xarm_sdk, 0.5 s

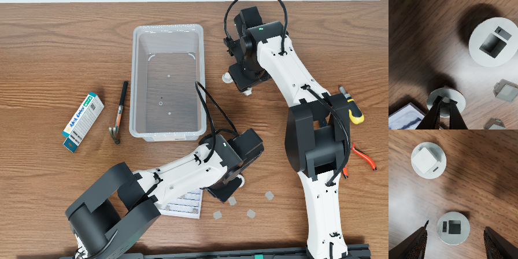R 476 -108 46, 10 5 -99, 46 -89 0, 48. L 200 -18 32, -1 2 -100, -67 -74 0, 10. Camera 24 4 926, 34 3 -94, 0 -100 -3
right.set_servo_cartesian([475.8, -107.8, 46.3, 179.8, -6.5, 27.3])
right.set_gripper_position(403)
left.set_servo_cartesian([200.3, -18.2, 32.1, -179.8, 1.3, -42.4])
left.set_gripper_position(84)

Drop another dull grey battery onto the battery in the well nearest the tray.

right.set_servo_cartesian([473.3, -109.2, 44.0, 180.2, -5.6, 26.3])
right.set_gripper_position(416)
left.set_servo_cartesian([199.4, -20.2, 32.0, -179.9, 1.7, -42.8])
left.set_gripper_position(59)
